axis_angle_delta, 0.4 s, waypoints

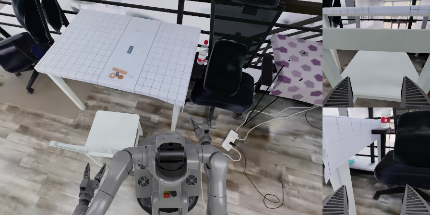R 344 -249 -144, 93 2 -36, 1 -100 -2, 119. L 21 496 -175, 93 -3 -37, -3 -100 0, 109. Camera -194 39 1053, 47 0 -88, -2 -100 -1

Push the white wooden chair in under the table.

left position: 1.8 4.4 4.3; rotation: -0.01 -0.98 0.22 11.9; gripper: 11.0
